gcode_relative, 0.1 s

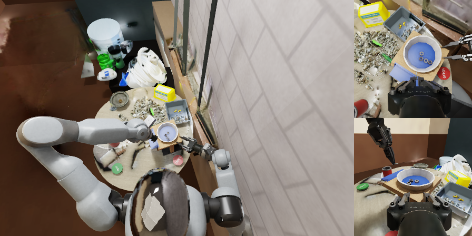R 388 -57 183, 52 76 -39, 83 -56 1, 37. L 384 83 239, 23 -19 -95, -62 -78 0, 8. Camera -13 -34 1281, 45 -1 -89, -2 -100 1

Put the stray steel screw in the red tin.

T1 G91 G1 X0.0 Y0.0 Z0.0 A0.0 B0.0 C0.0 S36.4
T2 G91 G1 X0.1 Y13.5 Z-4.2 A0.3 B0.4 C-0.6 S0.0
